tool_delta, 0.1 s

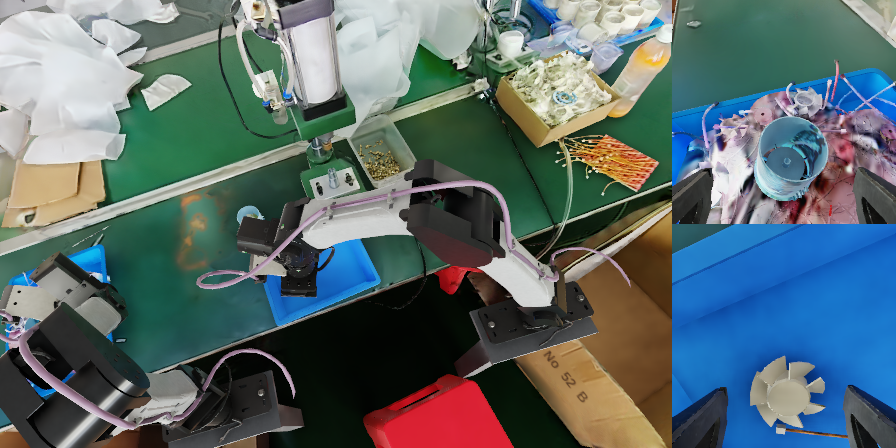R -151 784 278, -15 99 1, 1 -1 100, 59. L -620 696 181, -89 46 -6, -6 1 100, 71. Camera 809, -9 89 46, 100 10 0

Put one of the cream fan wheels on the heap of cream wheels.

R496500505500499500499 L500500500500500500501
